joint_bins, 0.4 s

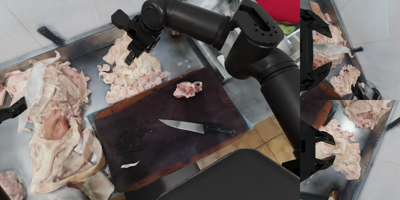R joints 93 -165 -95 -49 -100 65 -20, 622 -84 121, 32 12 -94, 45 -89 4, 47. L joints -27 35 8 -97 -6 57 -64, 601 378 216, 68 -42 -60, -54 -84 -2, 95. Camera 173 46 807, 32 -15 -94, -42 -91 0

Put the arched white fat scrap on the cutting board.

127 126 129 132 129 129 131 0 128 128 128 128 128 128 128 255
